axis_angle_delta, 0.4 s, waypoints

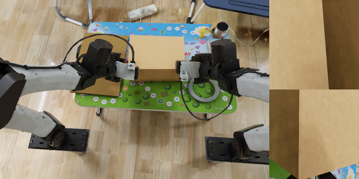R 291 -134 63, 52 55 -65, 77 3 64, 10. L 288 87 60, 56 -51 -65, -75 2 -66, 15. Camera -116 -6 754, 39 7 -92, 7 -100 -5

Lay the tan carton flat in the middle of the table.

right position: 1.1 -2.4 1.3; rotation: 0.04 -0.93 -0.35 3.7; gripper: 1.0
left position: 1.2 2.2 1.6; rotation: -0.12 -0.93 0.35 4.0; gripper: 1.4
